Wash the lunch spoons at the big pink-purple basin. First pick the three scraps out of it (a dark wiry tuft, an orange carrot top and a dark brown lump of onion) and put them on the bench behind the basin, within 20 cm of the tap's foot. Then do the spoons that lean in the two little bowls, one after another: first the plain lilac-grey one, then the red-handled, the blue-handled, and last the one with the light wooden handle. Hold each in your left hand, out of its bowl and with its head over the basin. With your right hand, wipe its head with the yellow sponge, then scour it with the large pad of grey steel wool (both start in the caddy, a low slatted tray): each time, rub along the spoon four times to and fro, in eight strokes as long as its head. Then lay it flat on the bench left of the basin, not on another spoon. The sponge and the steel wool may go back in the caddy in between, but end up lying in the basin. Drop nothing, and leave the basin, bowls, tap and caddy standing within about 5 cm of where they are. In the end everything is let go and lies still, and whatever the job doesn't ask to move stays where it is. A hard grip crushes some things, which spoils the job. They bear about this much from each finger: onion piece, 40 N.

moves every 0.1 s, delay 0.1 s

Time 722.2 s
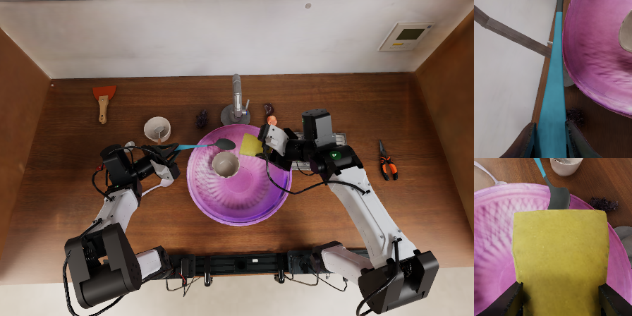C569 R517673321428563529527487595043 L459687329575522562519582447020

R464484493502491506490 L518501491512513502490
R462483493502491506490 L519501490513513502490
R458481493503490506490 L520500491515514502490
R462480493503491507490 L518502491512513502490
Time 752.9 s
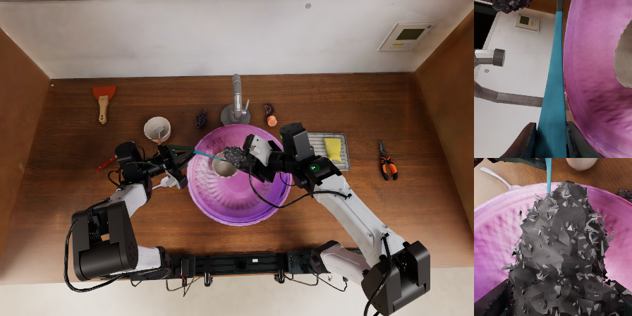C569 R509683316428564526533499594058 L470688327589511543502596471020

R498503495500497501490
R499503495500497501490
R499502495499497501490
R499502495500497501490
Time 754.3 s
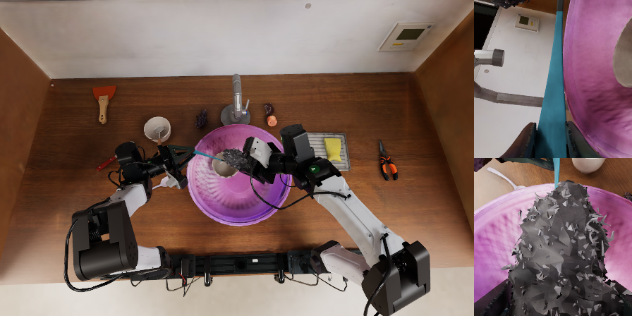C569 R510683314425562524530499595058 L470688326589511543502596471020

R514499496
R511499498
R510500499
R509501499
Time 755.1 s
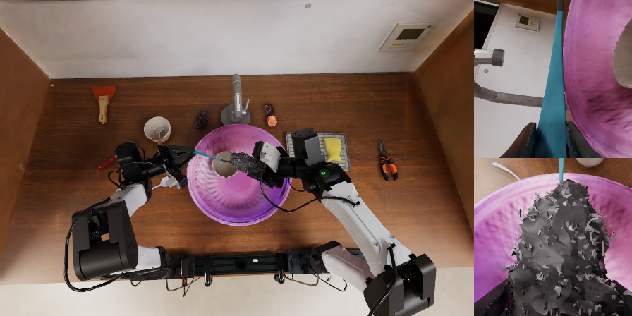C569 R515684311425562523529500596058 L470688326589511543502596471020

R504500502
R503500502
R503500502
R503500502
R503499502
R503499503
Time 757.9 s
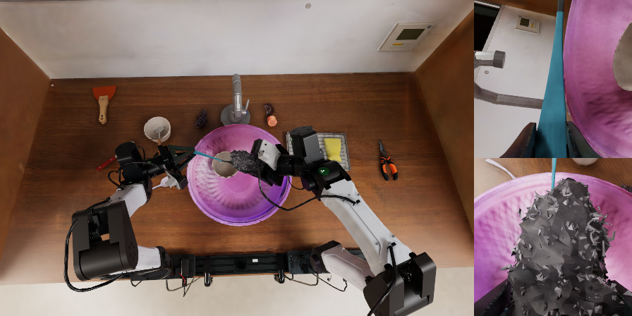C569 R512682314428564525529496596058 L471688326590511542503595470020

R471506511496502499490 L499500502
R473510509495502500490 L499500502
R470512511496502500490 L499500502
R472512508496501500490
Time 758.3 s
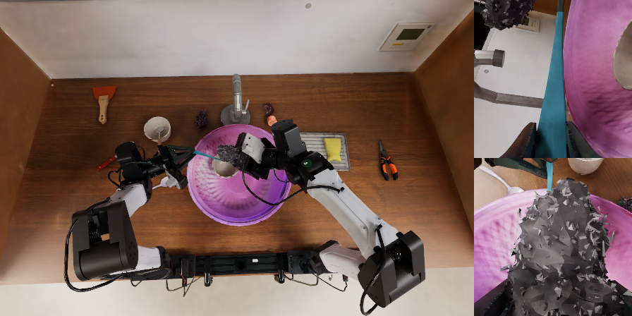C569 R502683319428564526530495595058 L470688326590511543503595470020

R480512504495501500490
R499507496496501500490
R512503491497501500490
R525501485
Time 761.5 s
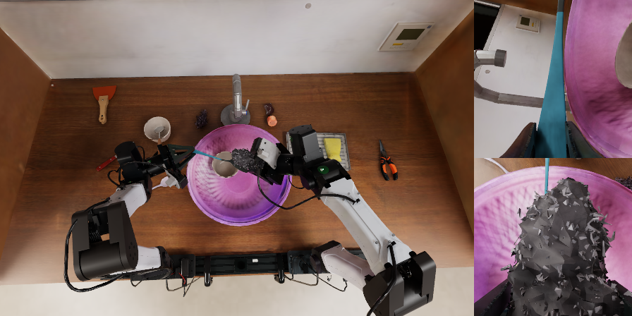C569 R513683315429566526531495595058 L470688327590511543502596471020

R468506506496499501490
R471510507495501501490
R469512508495501501490
R471511507495501501490
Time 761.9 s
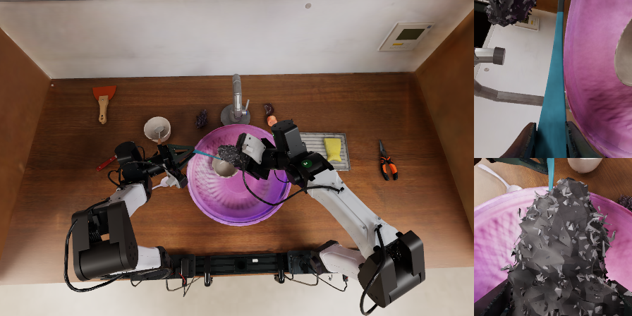C569 R502684319428565526530495595058 L470688327589511544502596471020

R478511503495501500490
R497507495495501500490
R511504490496500500490
R524502484496499500490
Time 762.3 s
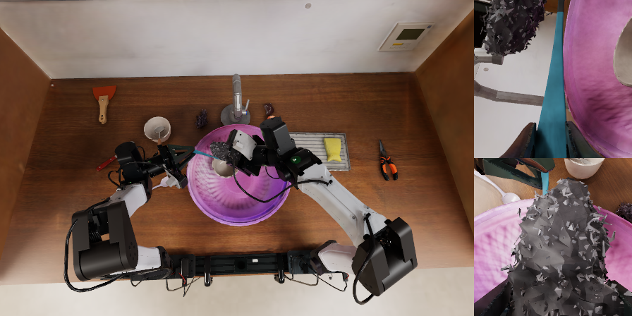C569 R500684320429565526531496595058 L470688327589511543502596471020

R535501478497499501490
R529504481
R527508482
R526510479497496500490
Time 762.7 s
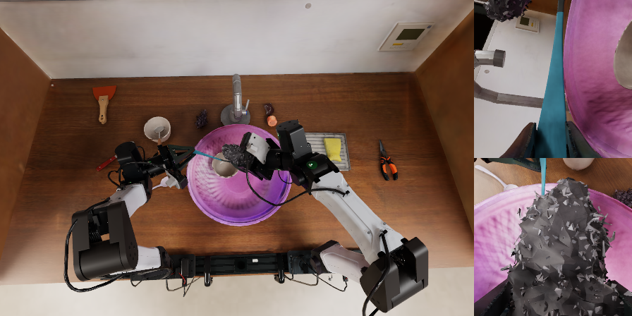C569 R510682317430566527533497594058 L470688326590511543502596471020

R522509480497496501490
R514508484499496502490
R495507491498495502490
R482505495498496502490
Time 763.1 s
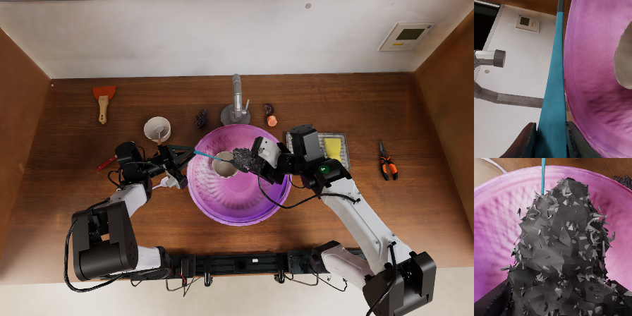C569 R517683314430566527534496594058 L470688326590511543502596471020

R468505502497496502490
R459506508497498502490
R469506508496500501490
R471510507495501501490
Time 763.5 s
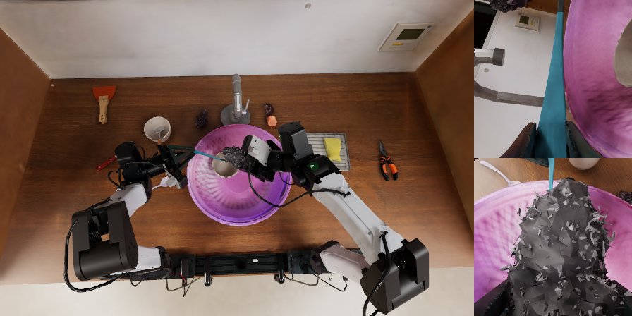C569 R507683317428565526530495595058 L470688327589511544502596471020

R468511509495501501490
R471511507496500500490
R478511503495500500490
R497508495495501500490
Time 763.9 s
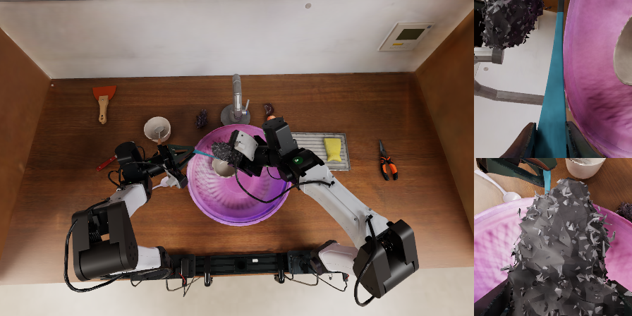C569 R500684320429565526530495595058 L470688327589512544502596471020

R511504489496500500490
R525502483496500500490
R535501478497499501490
R529504481
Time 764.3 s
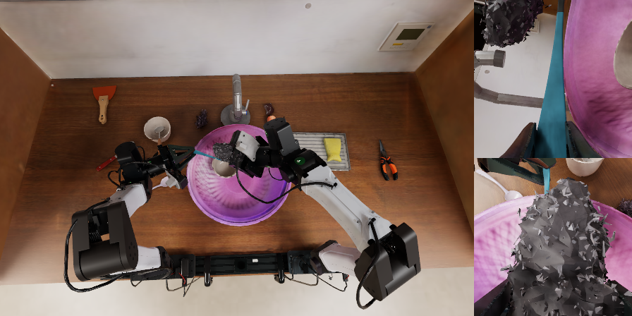C569 R507682317429565527533497594058 L470688326590511543502596471020

R527509482498497500490
R526511479497496501490
R522509480498496501490
R515508483498496501490
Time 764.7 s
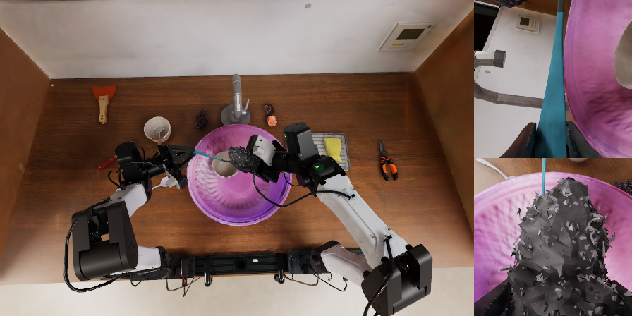C569 R516683314430566527534497594058 L470688326590511543502596471020

R507504486498496502490
R505500487498496502490
R509483485498496502490
R515468485498496503490
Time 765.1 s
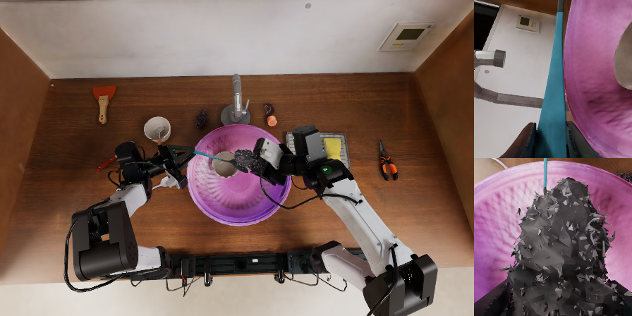C569 R520682311432570524534501594058 L470688326590511543503596471020

R508467492502496504490
R499474498506495506490
R495488496503496505490
R496494496500497504490
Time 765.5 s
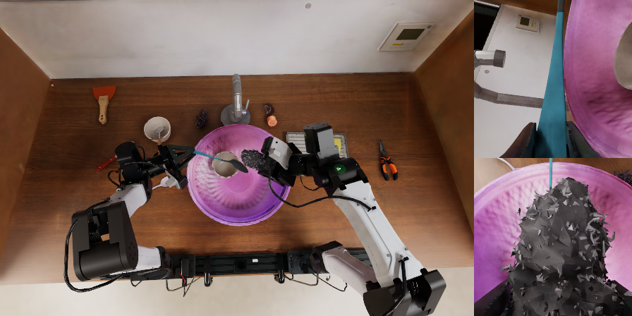C569 R522676311431568525533498595058 L470688326590511543502596471020

R496494496500497504490
R496494496500497504490
R497495496500498503490
R498496497
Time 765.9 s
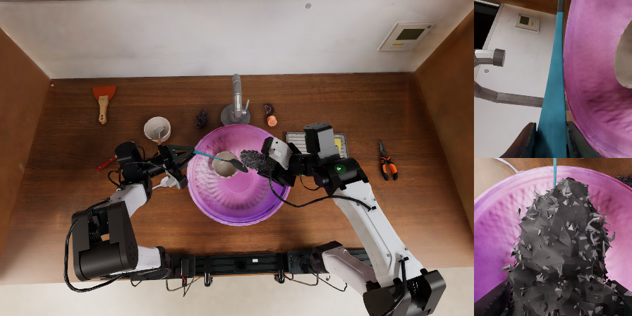C569 R522676310429567524531499595058 L470688327589511543502596471020

R499497498
R499499500
hold
hold
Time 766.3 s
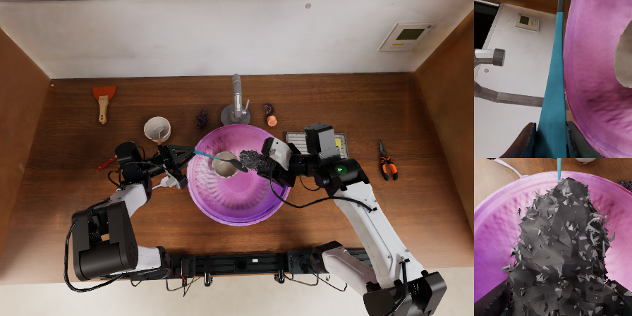C569 R521675310428566523530499595058 L470688327589511543502596471020

R509501503500504500490 L494489509497496499490
R518501505500508500490 L489477517494493499490
R518501504500508500490 L488474519495493500490
R519504502499509500490 L485469522495491500490
R521509501498510500490 L483470524493490500490
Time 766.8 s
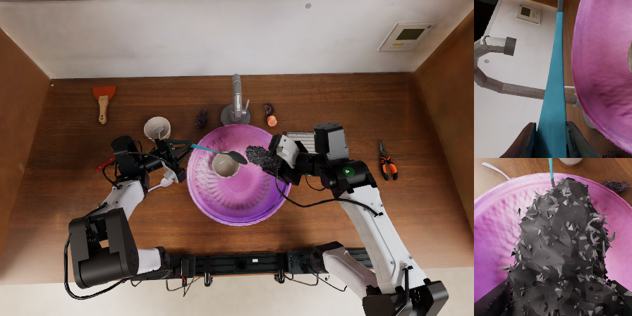C569 R526672312430564531537495593058 L468682331587514547505593464020

R525512502497512500490 L481466527492489500490
R518513500496509500490 L484472522496491500490
R518513502496509500490 L481472520495490501490
R521514503496511500490 L478473520491489500490
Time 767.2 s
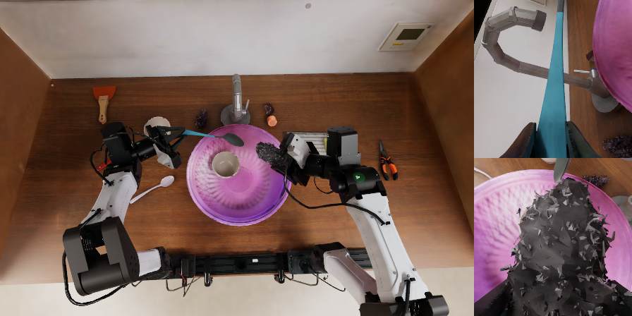C569 R533672313433563539546495589058 L464674337583519553509589455020

R526513504496513500490 L474466524492488500490
R528512504497514500490 L467465521493487501490
R530512505497515500490 L462471517490487500490
R528513504497514501490 L462476514491488500490
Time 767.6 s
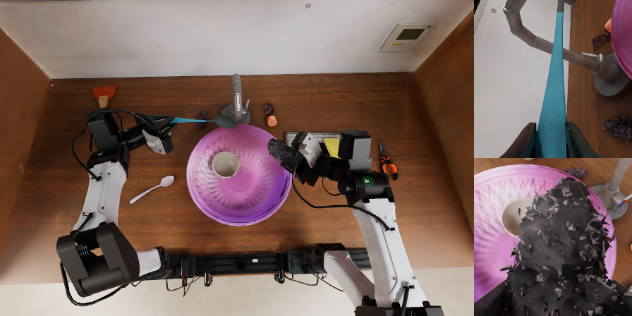C569 R543672315439562549559495581058 L454662343575527561516582444020

R525515505497514501490 L460483509492489500490
R524516506497514501490 L457493505490489499490
R524517506496514501490 L453498502490490499490
R524519506496515501490 L452499500492491500490
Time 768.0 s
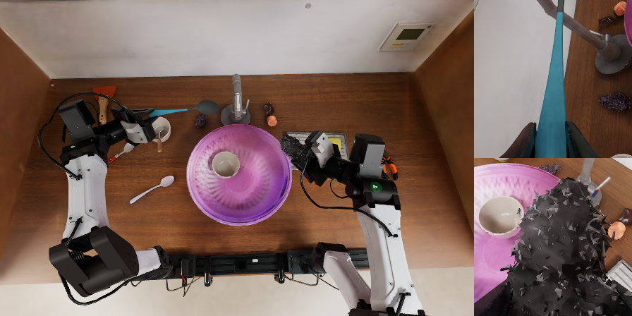C569 R549672317444561556568495573058 L443658343568533566525573437020

R523520507496515500490 L453500498493493501490
R523522506496516500490 L453501496494493501490
R517520504495513500490 L467501500498497502490
R517521504495513500490 L467502498498497502490
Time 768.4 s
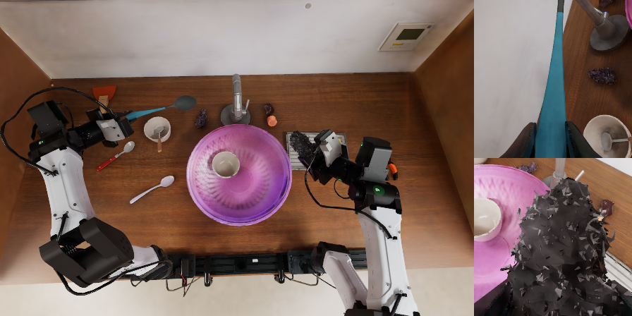C569 R555674319450560563576495565058 L429657341561540568533565432020

R518522507496514500490 L464502496496496501490
R521525508496516500490 L455502494494494501490
R517523504495513501490 L466503498497496502490
R516524504495514501490 L467506497497496502490
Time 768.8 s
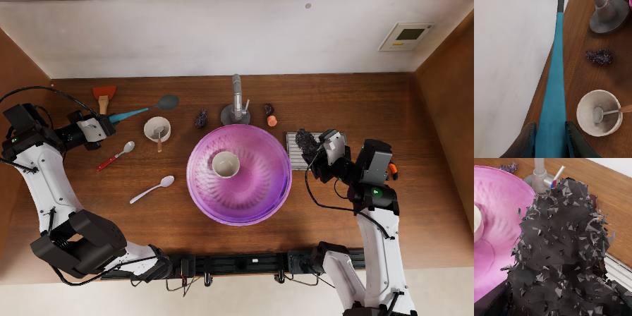C569 R558677322456559568582495557058 L417657339557545569539559429020

R517525506496515501490 L465510493494495500490
R518528507496517501490 L456512491492493500490
R518532508495518501490 L456520489491492500490
R517535508495519501490 L461526487490492499490
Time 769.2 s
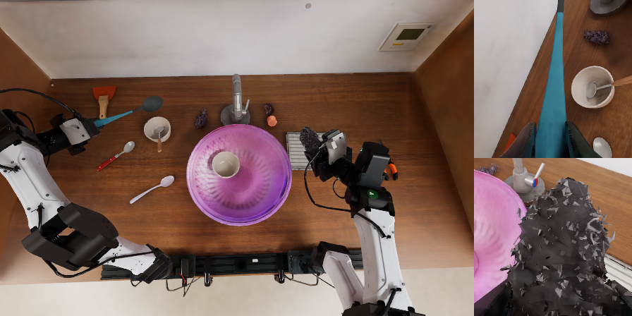C569 R562681325464557574588495547058 L406659335551551569546551427020

R515536508494518501490 L466528486489493498490
R513539507493518502490 L473533486489494497490
R511541508493518502490 L478538485490494497490
R511543507493519502490 L483543482489494495490
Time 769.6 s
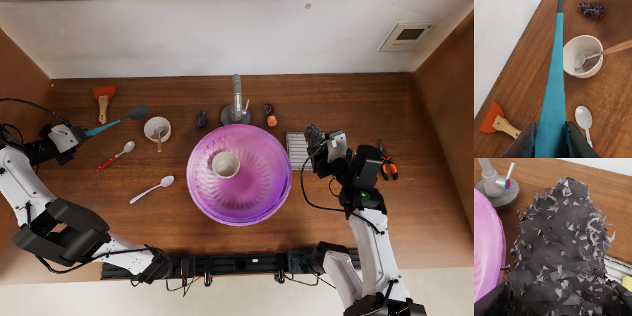C569 R565687330475555580594495533058 L397668329546560566554540426020

R510537503493515501490 L490537486491496494490
R510537503493516501490 L493539487492496495490
R509537505495516501490 L496544486492495494490
R508542506495517501490 L497550481489494493490
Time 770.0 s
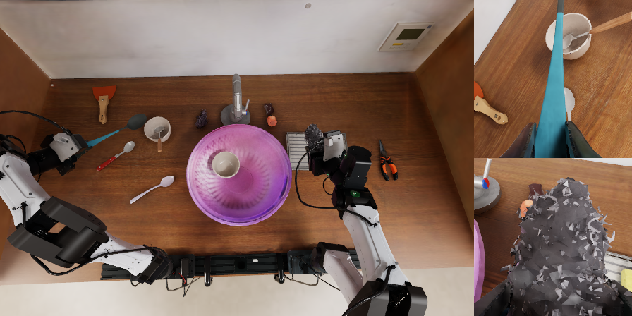C569 R566692333482555582597497524058 L395678326545563563558533425020

R509538501493515501490 L498536485492495494490
R510537500493515501490 L498535486492494494490
R510535503496516501490 L498539485492494494490
R509541504495517501490 L499546480490493492490
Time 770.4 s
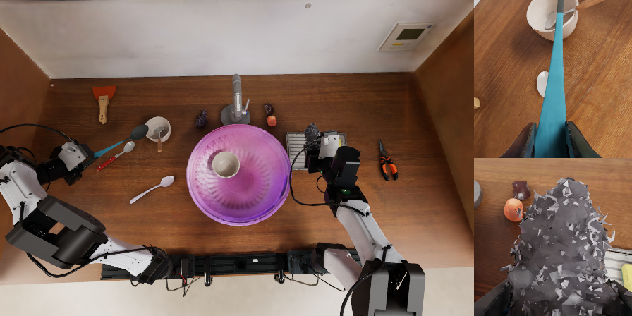C569 R566698337489554583599498514058 L395688321544567560563525426020

R508538498494515500490 L500535484492494493490
R510536498494516500490 L500537485491494493490
R510534500496516500490 L500542484491494493490
R510538501496517500490 L501551480489493491490
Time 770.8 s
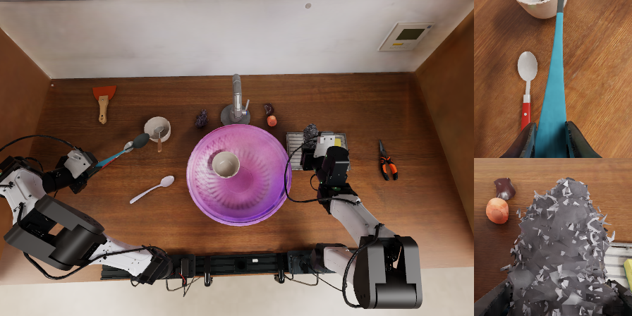C569 R567705340497555584600500504058 L394697317542571557567518428020

R510534496495515500490 L502541483491494492490
R510533494495514500490 L502541483491494492490
R510532495496513499490 L501542483491494492490
R508533494496512499490 L502543483490494492490
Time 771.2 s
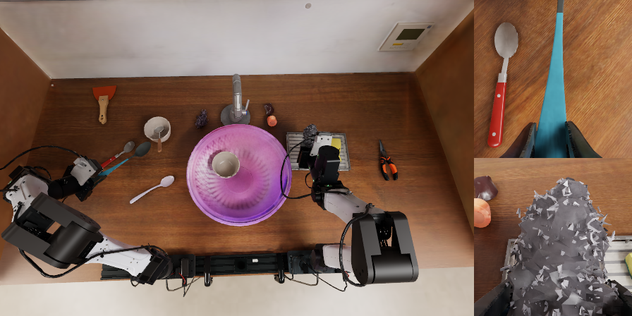C569 R568711343505555584600501494058 L393708313542574553572509431020

R508535492495510499490 L504543485492495492490
R508535492496509499490 L504539489495496494490
R507538490495508499490 L505538491497497495490
R506540488495506499490 L506538492497498494490
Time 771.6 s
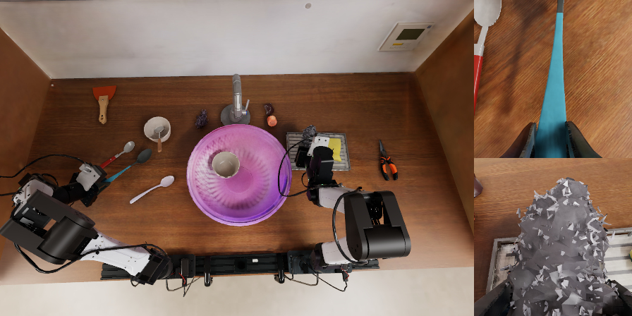C569 R568719345509555583599501489058 L392720310541576551574504433020

R505531487495505499490 L507528494498499494490
R505524486495505498490 L507519494498499495490
R505515487496505498490 L506512495499499496490
R505514488497505498490 L506511495499499496490
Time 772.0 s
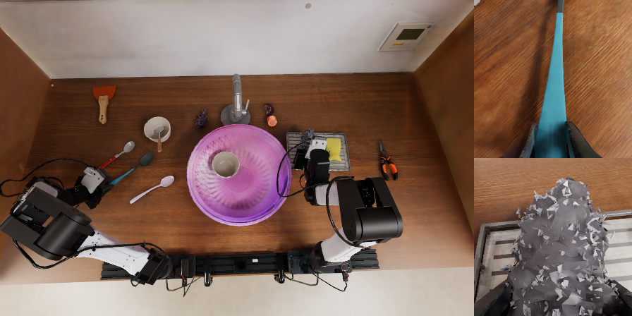C569 R568723345509556583599501488058 L392723310542576550575502433020

R504514487496504499529 L506511495499499496521
R504514487496504499529 L506511495499499496521
R504511490497504499518 L505509496499499496514
R503507494498503499500 L503506497
